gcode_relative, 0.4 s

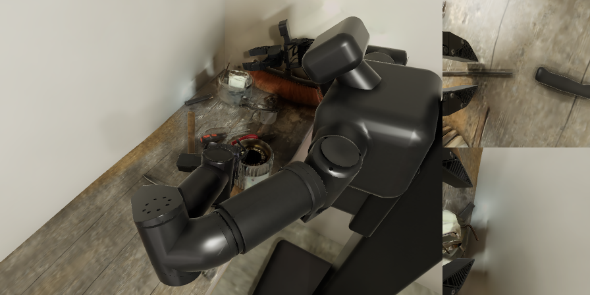R 483 -335 215, 92 26 -28, 27 -96 -1, 103. L 258 183 13, 0 0 -100, 32 -95 0, 37. Camera -19 613 816, 38 -58 -72, -85 -53 -1

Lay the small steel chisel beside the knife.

T2 G91 G1 X-0.3 Y-0.2 Z-2.9 A-0.3 B0.0 C-0.4 S0.0
